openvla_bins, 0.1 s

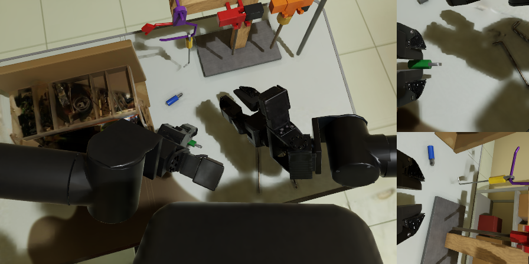R 85 -89 746, -44 -57 70, 86 -49 15, 22. L -26 24 739, 25 -4 97, -38 92 13, 15. Camera 780, 0 -23 -97

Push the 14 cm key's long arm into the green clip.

131 132 128 121 132 131 72 129 125 125 135 134 129 0
